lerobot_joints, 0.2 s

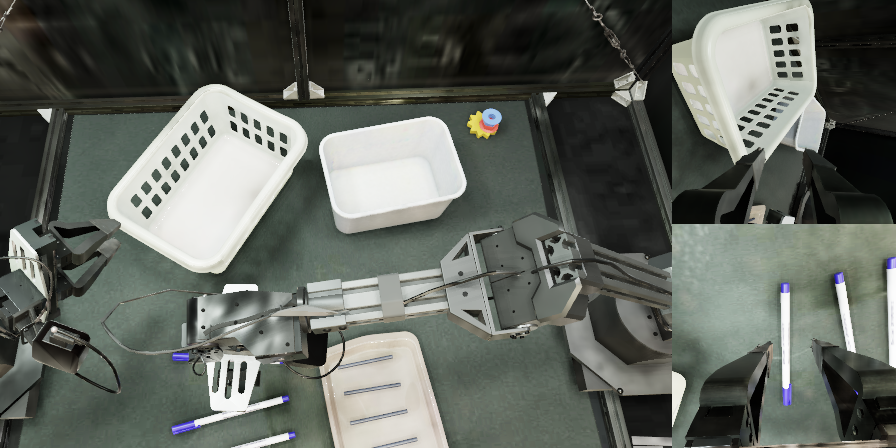R joints 4 50 -42 0 87 -172, -30 82 56, 0 -8 -100, -100 8 0, 31. L joints -22 -44 68 73 57 -10, 97 231 199, 57 -66 -48, 31 -37 87, 29. Camera -154 -27 796, 40 -2 -92, -5 -100 1
{"right_j1.pos": 3.8, "right_j2.pos": 50.2, "right_j3.pos": -42.3, "right_j4.pos": -0.3, "right_j5.pos": 86.6, "right_j6.pos": -171.7, "right_grip.pos": 61, "left_j1.pos": -21.9, "left_j2.pos": -43.7, "left_j3.pos": 68.1, "left_j4.pos": 72.6, "left_j5.pos": 57.4, "left_j6.pos": -10.1, "left_grip.pos": 56}

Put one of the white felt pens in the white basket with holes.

{"right_j1.pos": 3.6, "right_j2.pos": 50.3, "right_j3.pos": -41.3, "right_j4.pos": -0.3, "right_j5.pos": 85.4, "right_j6.pos": -171.8, "right_grip.pos": 59, "left_j1.pos": -21.9, "left_j2.pos": -43.7, "left_j3.pos": 68.1, "left_j4.pos": 72.6, "left_j5.pos": 57.4, "left_j6.pos": -10.1, "left_grip.pos": 54}
